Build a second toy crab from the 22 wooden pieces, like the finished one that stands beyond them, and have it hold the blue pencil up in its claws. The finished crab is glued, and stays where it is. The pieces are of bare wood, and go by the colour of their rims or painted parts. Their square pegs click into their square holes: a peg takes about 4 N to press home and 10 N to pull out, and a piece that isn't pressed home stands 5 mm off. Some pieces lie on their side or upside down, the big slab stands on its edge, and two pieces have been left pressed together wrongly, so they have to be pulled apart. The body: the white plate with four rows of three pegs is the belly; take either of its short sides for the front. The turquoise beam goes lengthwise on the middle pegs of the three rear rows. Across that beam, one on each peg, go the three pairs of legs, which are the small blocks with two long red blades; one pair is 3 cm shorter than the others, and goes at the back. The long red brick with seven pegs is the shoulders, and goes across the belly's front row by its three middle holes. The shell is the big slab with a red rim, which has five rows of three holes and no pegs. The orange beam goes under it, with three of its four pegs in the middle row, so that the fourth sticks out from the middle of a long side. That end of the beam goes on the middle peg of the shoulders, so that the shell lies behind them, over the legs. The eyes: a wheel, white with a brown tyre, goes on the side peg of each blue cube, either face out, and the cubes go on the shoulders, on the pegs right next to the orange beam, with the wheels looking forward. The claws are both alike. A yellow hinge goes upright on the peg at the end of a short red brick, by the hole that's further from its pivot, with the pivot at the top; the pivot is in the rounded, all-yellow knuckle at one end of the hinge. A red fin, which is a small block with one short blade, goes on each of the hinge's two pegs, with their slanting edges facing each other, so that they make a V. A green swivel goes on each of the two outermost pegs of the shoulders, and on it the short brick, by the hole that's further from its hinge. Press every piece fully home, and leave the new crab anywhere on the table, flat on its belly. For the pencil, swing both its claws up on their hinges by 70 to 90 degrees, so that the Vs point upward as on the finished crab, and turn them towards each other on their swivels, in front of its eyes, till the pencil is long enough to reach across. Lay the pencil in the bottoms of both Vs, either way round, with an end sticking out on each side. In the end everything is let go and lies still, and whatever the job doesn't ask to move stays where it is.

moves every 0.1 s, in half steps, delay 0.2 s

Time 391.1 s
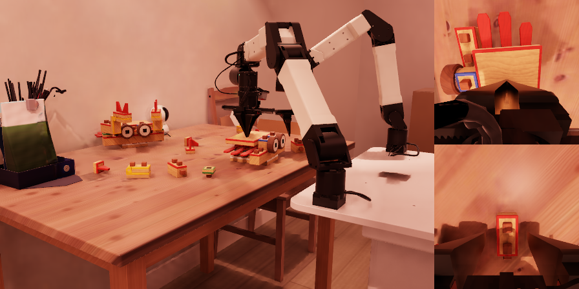C513 R571575615495598521599502515054 L523571570500600502414499550000

L500520490494500499500
L500520490494500499500
L501520492492500499500
L501520492492500499500
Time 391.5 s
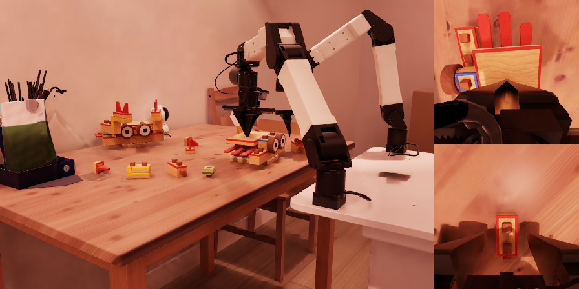C513 R571575615495598521599501515054 L523571570500600502414499550000

L503520490492500499500
L500520490494500499500
L500520490494500499500
L501520492492498499500
